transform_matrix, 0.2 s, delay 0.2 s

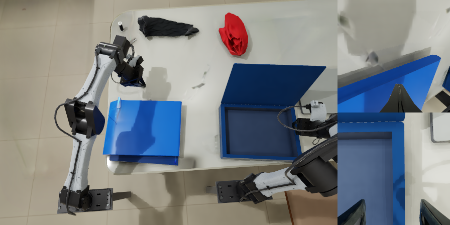R 239 -584 99, 40 -3 -92, -12 -99 -2, 56. L 461 68 121, -14 -51 -85, -6 -85 52, 0. Camera 26 -32 952, 34 -1 -94, -6 -100 -2
right matrix: 0.910 -0.116 0.398 0.239 -0.113 -0.993 -0.030 -0.584 0.399 -0.018 -0.917 0.099; gripper: 0.056
left matrix: 0.989 -0.057 -0.136 0.461 -0.119 -0.851 -0.511 0.068 -0.086 0.522 -0.849 0.121; gripper: 0.000

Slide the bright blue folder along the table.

right matrix: 0.910 -0.113 0.398 0.242 -0.109 -0.993 -0.033 -0.587 0.399 -0.014 -0.917 0.090
left matrix: 0.986 -0.044 -0.158 0.460 -0.119 -0.855 -0.504 0.065 -0.113 0.516 -0.849 0.094
